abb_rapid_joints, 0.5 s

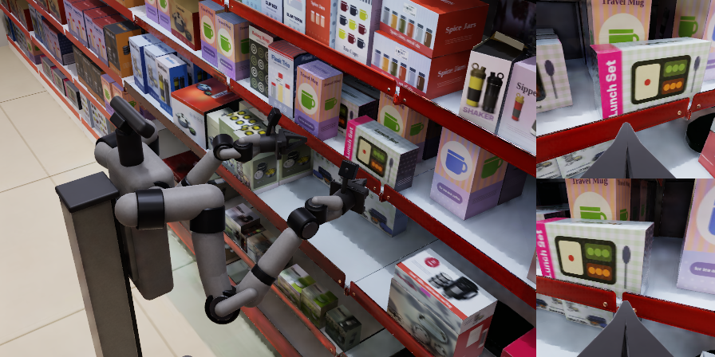R joints 8 25 34 -143 39 46 -21, 564 -280 111, 95 31 -1, 31 -95 0, 0. L joints 2 3 -26 -144 1 51 3, 564 -6 110, 92 -40 -1, -40 -92 0, 0. Torso joints 638. Base. Camera -423 -1285 1072, 46 69 -56, 83 -56 0
T_ROB_R: MoveAbsJ [7.8,25.4,33.8,-142.9,39.0,45.6,-21.2], vmax, fine, tool0;
T_ROB_R: g_MoveTo 0.0;
T_ROB_L: MoveAbsJ [2.1,2.7,-25.8,-144.3,0.7,51.3,2.6], vmax, fine, tool0;
T_ROB_L: g_MoveTo 0.0;
Set_torso [637.7];
Set_base [0.0,0.0,0.0];

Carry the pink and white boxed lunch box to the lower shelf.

Set_base [24.2,4.8,-0.3];
